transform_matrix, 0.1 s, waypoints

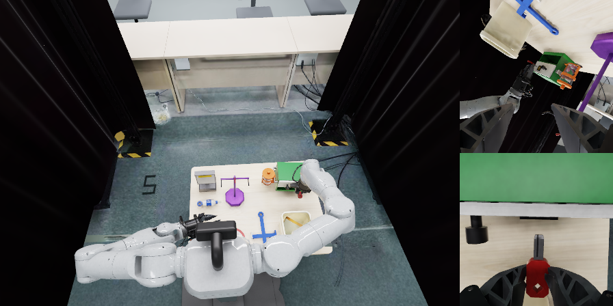R 403 -454 129, 0 0 -100, -11 -99 0, 23. L 251 23 223, 33 -92 -21, 79 39 -48, 41. Camera -155 -43 1414, 56 -1 -83, -5 -100 -2
right matrix: 0.994 -0.109 -0.001 0.403 -0.109 -0.994 0.002 -0.454 -0.001 -0.002 -1.000 0.129; gripper: 0.023
left matrix: -0.522 0.786 0.331 0.251 0.004 0.390 -0.921 0.023 -0.853 -0.480 -0.207 0.223; gripper: 0.041

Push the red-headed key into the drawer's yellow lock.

right matrix: 0.994 -0.108 0.002 0.416 -0.108 -0.994 -0.001 -0.457 0.003 0.001 -1.000 0.130; gripper: 0.000
left matrix: -0.526 0.781 0.336 0.251 0.001 0.395 -0.919 0.023 -0.850 -0.483 -0.208 0.222; gripper: 0.042
